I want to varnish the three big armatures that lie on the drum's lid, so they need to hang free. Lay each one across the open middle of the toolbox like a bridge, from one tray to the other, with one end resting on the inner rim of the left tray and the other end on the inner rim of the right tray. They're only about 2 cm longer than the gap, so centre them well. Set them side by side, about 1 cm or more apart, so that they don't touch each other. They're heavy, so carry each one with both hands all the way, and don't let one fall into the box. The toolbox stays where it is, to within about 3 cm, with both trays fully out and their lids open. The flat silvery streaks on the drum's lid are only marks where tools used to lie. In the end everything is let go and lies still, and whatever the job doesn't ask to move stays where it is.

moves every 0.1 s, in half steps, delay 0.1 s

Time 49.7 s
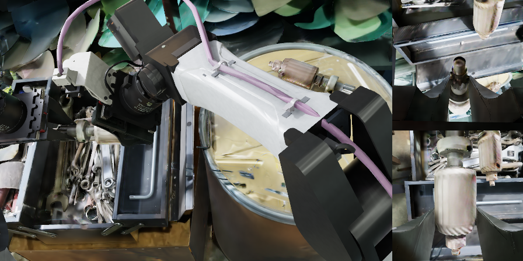C559 R454647339431572503502498600049 L430648340521595521501479598023

R455544510507506487490 L452538500502502496490
R461542516509506487490 L458536506
R461542516509506487490 L461536508504504498490
R463542511507506489490 L462534504
R469538511507508489490 L468530503502504498490
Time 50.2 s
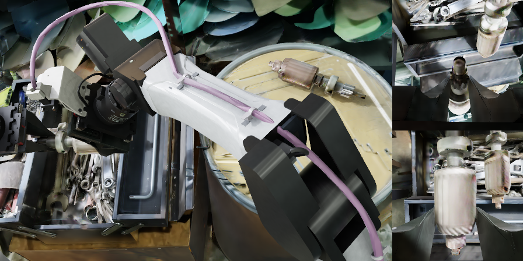C559 R444652338431572500499498600049 L420654338521595521498479598023

R475534514509508489490 L472526507504504498490
R483526516509508489490 L481518508504506498490
R487526515509508489490 L487518509502506496490
R488528517509508489490 L487520509504506498490
R486530517509508489490 L485522511504506498490
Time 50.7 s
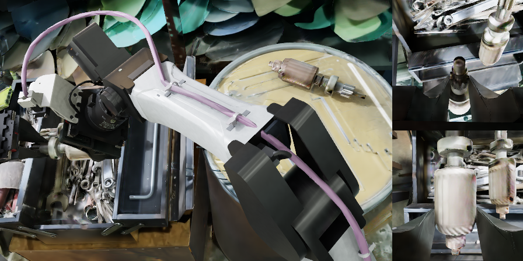C559 R440655338431573499498499600049 L416657337521595521497479598023

R484530518509508489490 L483522510504506498490
R485532515509508489490 L485524507502506496490
R489528515509508489490 L489520509502506496490
R494522517511508489490 L493514511504506498490
R494518519511508491490 L493508513504506498490
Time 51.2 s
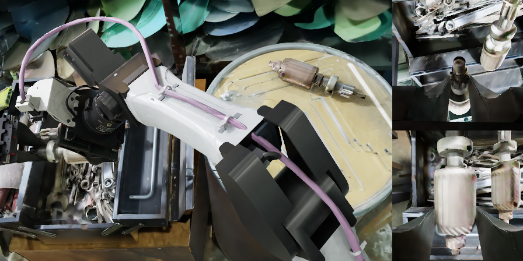C559 R439658337432573499498500600049 L414660337522595520497480598023

R494516519511508491490 L493506513504504498490
R496516518511508491490 L493506511504504498490
R496516518511508491490 L493506511504504498490
R498514518511508491490 L495504511504504498490
R501512516509508491490 L497500508
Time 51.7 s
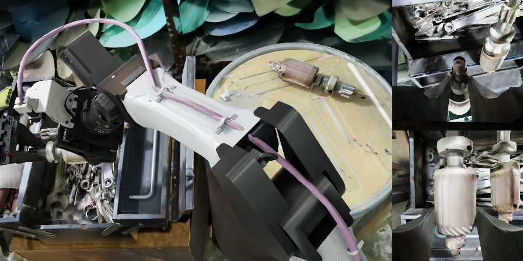C559 R438658338432573500499499600049 L413661338522595521498479598023

R503508516509506491490 L499498508
R505508514507504493490 L500496504
R509508511505504493490 L502500500
R511510507503502494490 L504502498
R509510505502502496490 L504500498
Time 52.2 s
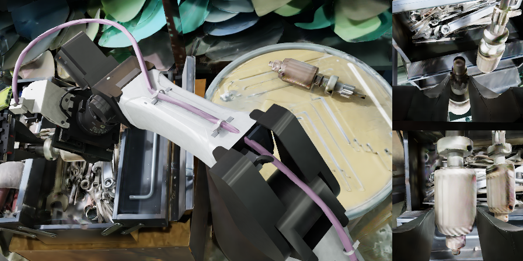C559 R437658339433574503500496600049 L412660339522595523499476597023

R509508505
R509508505
R505524506 L498518498
R499542506 L494534499
R492562505 L488554497
R490574499 L485566491
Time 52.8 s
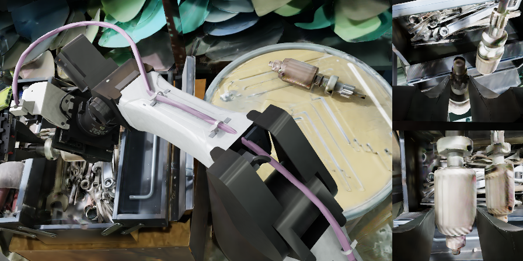C559 R436661340433574505501494600049 L412663341522594525500475597023

R497560492 L493554485494498499490
R501558486495500494490 L498552478492498497490
R503554486 L502548478494498499490
R505548487 L502542480494498499490
R509550485496498496490 L506544475492498497490
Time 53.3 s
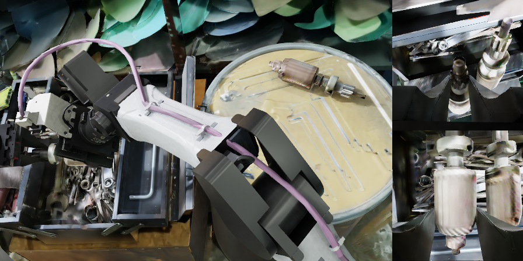C559 R434669341434575507502493600049 L410671342522594526501474596023

R509546485 L504542478492496497490
R507546485 L504542478492496497490
R509544485494498497490 L506538475492496497490
R509540485494498497490 L506536475492496497490
R509538485 L504534478492496497490
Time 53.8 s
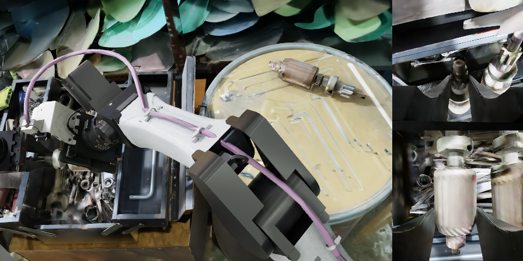C559 R434674341434575506502493600049 L410676342522594525501474597023

R507538487 L504534478494496497490
R509538485 L506534477494496497490
R509532485 L506528477494496497490
R509526485 L506522477492496497490
R509522487 L506518479494496497490
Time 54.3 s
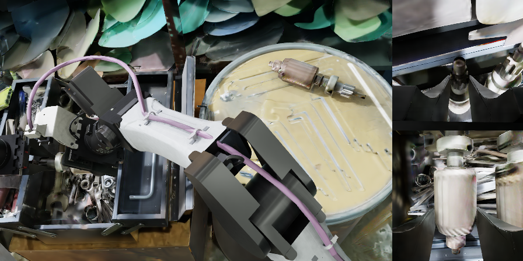C559 R434677341434575506502493600049 L410679342522594525501474597023

R509522487 L506518479494496497490
R509522487 L506518479494496497490
R509522487 L506518479494496497490
R509520487 L506516479492496497490
R509520487 L506516479492498499490
R509520487 L506516479492498499490
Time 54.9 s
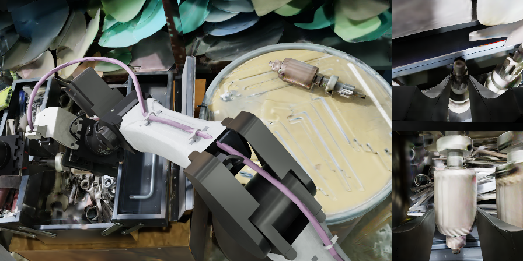C559 R434678341434575507501492600049 L410679342522594526500473596023

R509520487 L506516479492498499490
R509520487494500499490 L506516479490498499490
R511520487494500499490 L506516479490498499490
R511520487494500499490 L506516479490498501490
R511520487494500497490 L506516479490498501490
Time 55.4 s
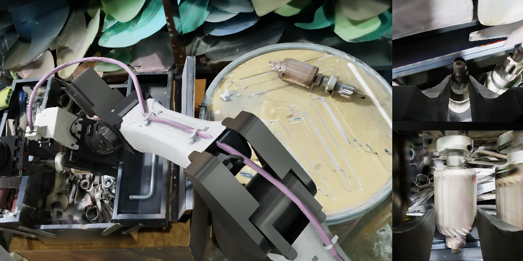C559 R434678341434575507501492600049 L410679342523594527500472596023

R511520487494500497490 L506516479490498501490
R511520487494500497490 L506516479490498501490
R511520487494500497490 L506516479490498501490
R507514489492502497490 L505510486488500501490
R505508493492502497490 L503504490488500501490
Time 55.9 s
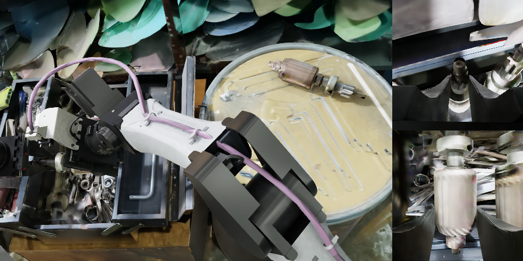C559 R434678341434575507501491600049 L410679342523593527500472596023

R505506493492502497521 L501504490490498501540
R503506494494502499521 L499504490490498501540
R504506496494502499518 L494504497492498503535
R507514489492500497500 L486506503497498506506
R507514487490500497500 L484506505497498508500
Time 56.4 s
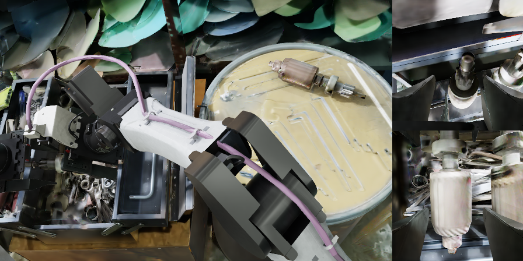C559 R434677342434575508501490599068 L412678339526594524498476597065

R507514487490500497500 L484506505497500508500
R507514487490500499500 L484506505497500508500
R505516487492500499500 L484504505499500508500
R503500488492500499500 L485488507499500508500
R503488490494500499500 L488470505
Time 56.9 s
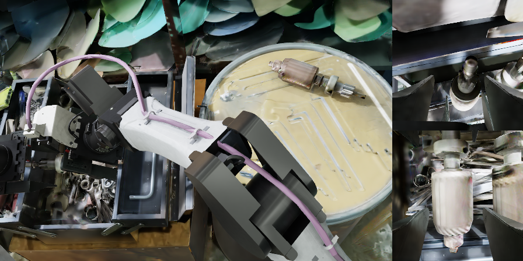C559 R434677341434575507501492600068 L411679339525594522499477597066

R501450494 L495438507
R498412500 L499408506
R511384511503500506500 L512382519509500507500
R522362522507500509500 L523364534515500511500
R537364529509498513500 L544380538513500509500
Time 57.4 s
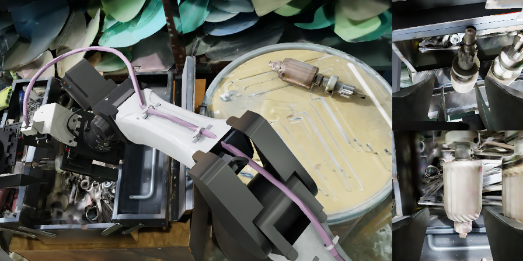C559 R437672338439580501501499600068 L412669338526595518498482598066

R548370540513500515500 L556402539511500507500
R560390539511498513500 L561418534508498503500
R575422525509500507500 L567432532508500503500
R582450516504500504500 L571438534512502503500
R582462514 L573444531512502503500
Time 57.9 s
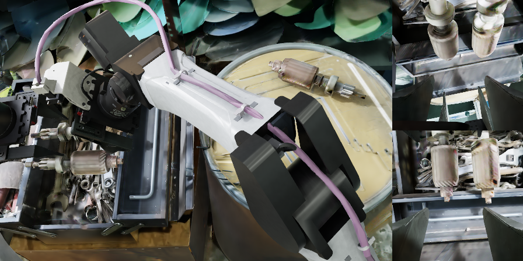C559 R448655345435576505505497600068 L425655344525595519502480598066

R584466518504502504500 L577458527512504503500
R588468518507504505500 L581470525510504501500
R588468518507506505500 L586480522510506501500
R561468510507502505500 L563486508506504499500
R559470511507502505500 L561488506506504499500
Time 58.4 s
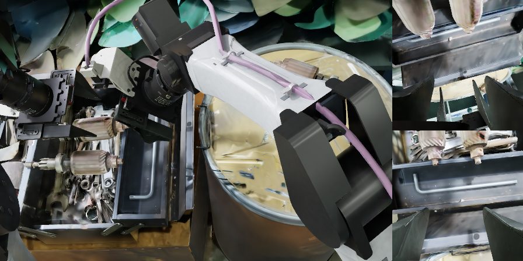C559 R465654349436577508511499599068 L441651350526594522508475597066

R567474512507502507500 L565486512510504499500
R582474514507504505500 L584486514510508499500
R564472514509504505500 L565484506508506499500
R561470512509502505494 L561486506508504499500
R567474510509502505494 L565486510510504499500
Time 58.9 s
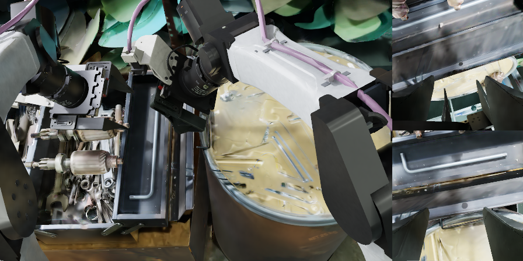C559 R479654353436576512517500598067 L454651354527593524513472595066

R577476509507504505500 L584486512510508499500
R565476510507504505500 L563486506508506497500
R563476512509502505500 L559488507506504497505
R567478510509502505500 L565490512508504499505
R577478509507504505500 L582490518508508499500
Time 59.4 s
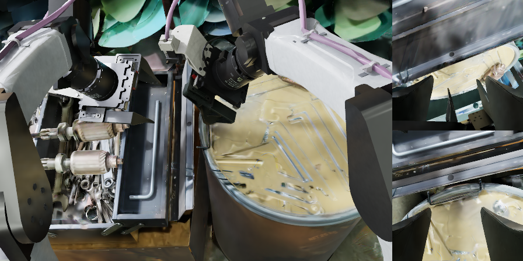C559 R492654356436575515523500597063 L467651357529592526518468593069

R563476508506502503500 L561492512506506499500
R563478506506502503500 L558494521508504499500
R567480504506502503500 L563494528510504499500
R577480505506502503500 L581494531510508499500
R562480502506502503500 L560492522506506499500
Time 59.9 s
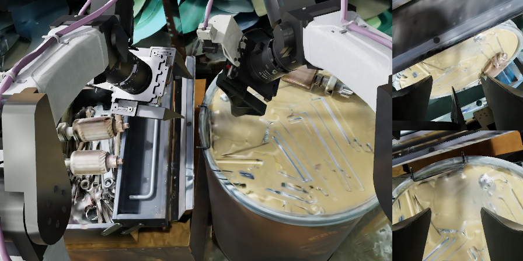C559 R506654360436574519529501596063 L482651359531591528524465591071

R562480502506502503495 L559492525508506499500
R566480502506502503495 L563492530510506499500
R577480503504504504500 L581492533510508499500
R561480504506502501500 L562494522508506499500
R559478509508502503500 L561492524508506499500
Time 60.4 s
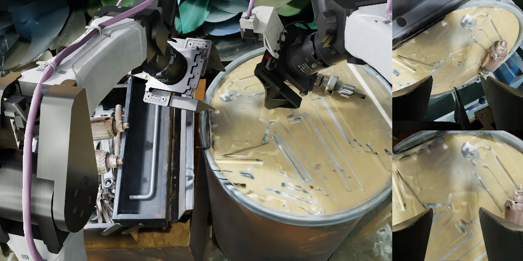C559 R521654362437574522536503593059 L496651363533590528529462588071

R563478512508502503500 L565492528510506499500
R574478517508502503500 L581492533510508499500
R560478520510502503500 L562494520508506499500
R558486523508502503500 L560494522508506497500
R562496516504502502500 L565492526508506499500
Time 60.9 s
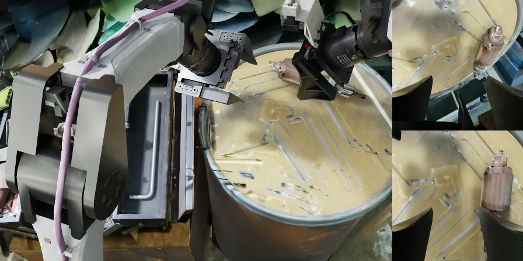C559 R535652365437573527541502591059 L509652367535589529534459585071

R570502520502502502500 L581492531510508499500
R560504517 L564494518508508499500
R554504517504502502494 L555496513504506500505
R545502514504500502494 L546496516504504500505
R542500514504500504500 L548496518506504499500
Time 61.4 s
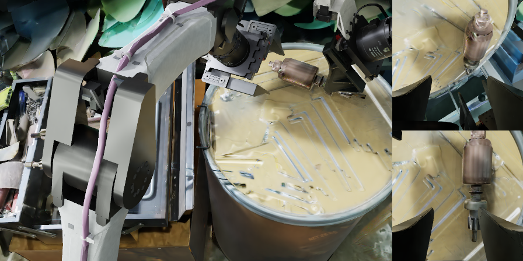C559 R547651368438573530546502589055 L521651372537587532538455581074

R543502512 L545498510504506500500
R535502509504500502500 L539498506
R525502508 L529496507
R519500506502498502500 L525496506504502500500
R519502506 L523496506
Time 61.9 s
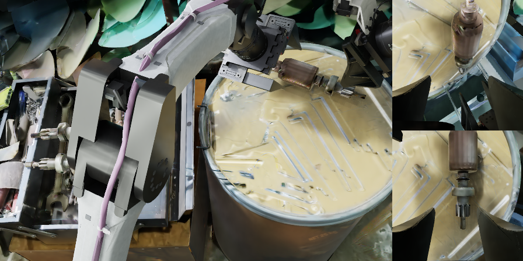C559 R554651370439572532548502588053 L529652374538587532540453579075

R521504506502500502500 L525496506504504500500
R521504506 L525496506
R520502504 L524496504
R514502505 L518498500
R508504503 L514496501
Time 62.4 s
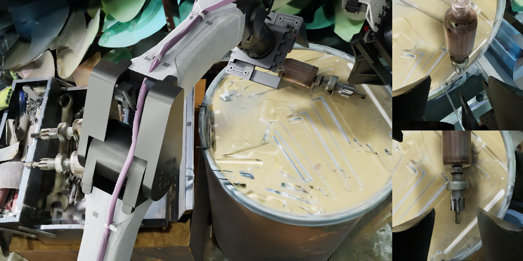C559 R558651371439572532549503587053 L532652375538586533541452578075

R504504502 L508496501
R502504500 L506496501
R502504500 L506498499
R504504500 L506498499
R504504500 L506498499
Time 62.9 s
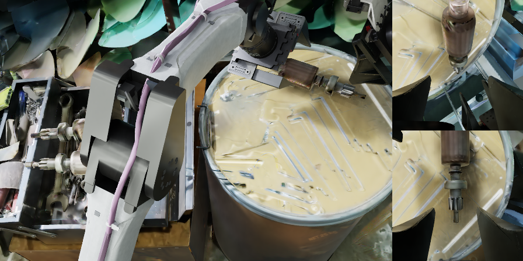C559 R558651371439572532549502587053 L533651375538586533541452578075

L506498499
hold
hold
hold
hold
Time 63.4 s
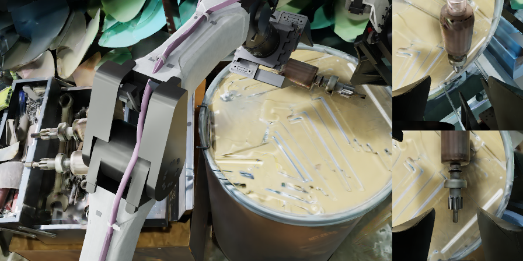C559 R559652371438572532548502588053 L533651375539586533541452577075

R498518500 L505520510
R496538500 L508542519
R496558498 L512558525
R491572487492502503500 L513558527
R491570485490502503500 L513544527
R491558485492502503500 L510528525504502498500
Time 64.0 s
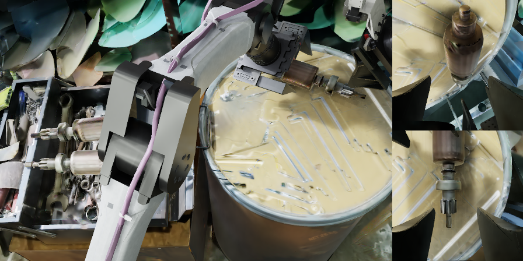C559 R559658373438571535548499588053 L535662378537587531542454578075

R489548487492502501500 L510518523506502497494
R489542485492502501500 L508514519506502497494
R491538485492504503500 L506512518
R493538485492504503500 L505510516
R491538485490504503500 L505510516
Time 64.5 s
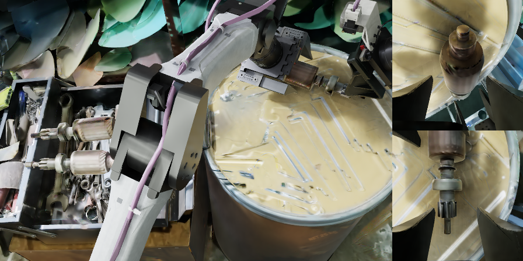C559 R559663373439571535548498588053 L537667381538587531542454578070

R489536485490502503500 L505512514
R490536483490502501500 L503512514
R491530485492502501500 L503506512
R493526485492502501500 L503502510
R493522485492504501500 L501496508
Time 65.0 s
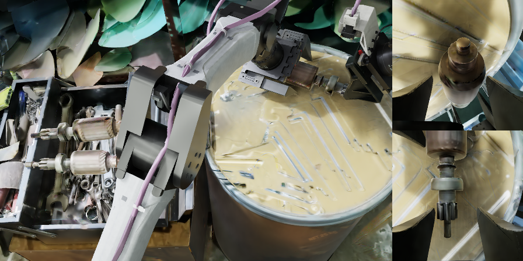C559 R559666373438571535548499588053 L537669382538587531542454578070

R493522485492504501500 L501496506
R493522485492502501500 L501496506
R493518487494502501500 L501496506
R495514488 L500498504
R495510492
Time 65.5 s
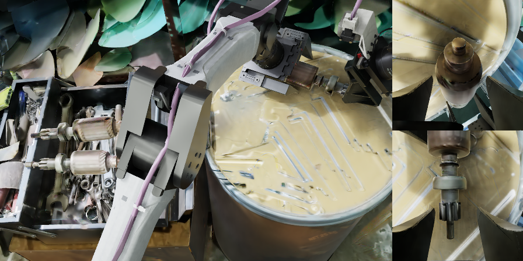C559 R559668372438571534549501587053 L538669383538586532542452578070

R496502498
hold
hold
hold
hold
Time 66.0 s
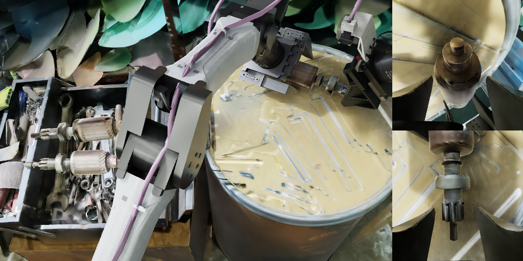C559 R559669371439571533549502587053 L538669383538586533542452577070

hold
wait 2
R500498500500500500485 L500504502500500500487
R500498500500500500485 L500506502500500500487
R500498500500500500460 L500506502500500500460
R500498500500500500462 L500502502500500500460
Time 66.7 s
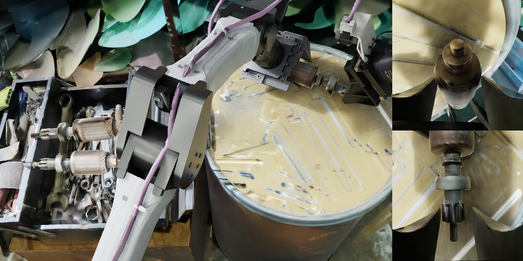C559 R558669371439572533549502587032 L538670383538586533542452577053

R502498502500500500475 L500500500500500500460
R502498502502500500475 L500500500500500500460
R502498502502500500475 L500500500500500500460
R502482496 L499486494
R501468490 L499470488
R500442474 L498444474
R500416460 L496418458
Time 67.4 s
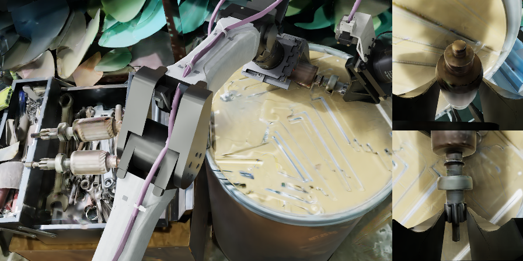C559 R558669371439572533550503587026 L538670383539586532542452577049

R499386442 L494388438
R499360442512498501490 L494360434506498499490
R497368472522496502490 L495364464514496497490
R497368488530494503490 L496358482520496494490
R495376488529492505490 L494368480520494496490
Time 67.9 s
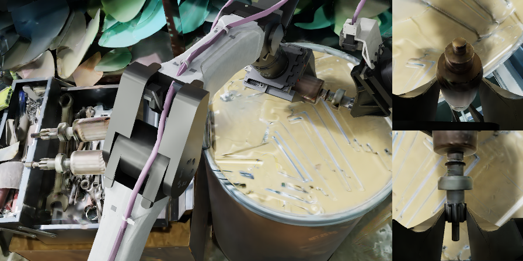C559 R558660357441577526552511585026 L538663370538589524545459580049

R495400488525492506490 L494392480516494497490
R496416500525492506490 L493408491514494497490
R495428509525494506490 L494420501516496497490
R493432511523492506490 L492424503516494497490
R493432511523492506490 L492424503516494497490
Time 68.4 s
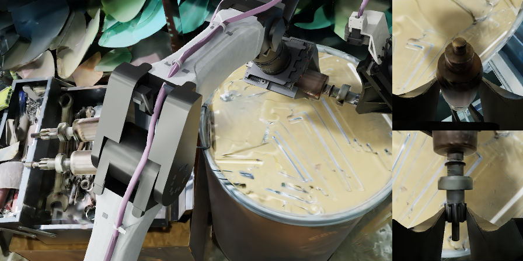C559 R558655354442577527552510585026 L538657367538589525544458579049

R493430513525492506490 L492422505516496497490
R496434516525494506490 L495424509516496497490
R495444514523494506490 L497436508514498497490
R495462513515496507490 L498456504508498497490
R495482511509496505490 L500478500
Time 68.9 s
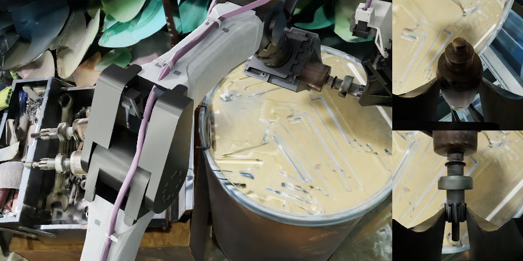C559 R558648355440574532550504586026 L537649368538587531543453577049

R495496509 L500492500
R497498508 L502496500
R497498506 L502496500
R497498506 L502496500
R480498502500498502490 L483496494
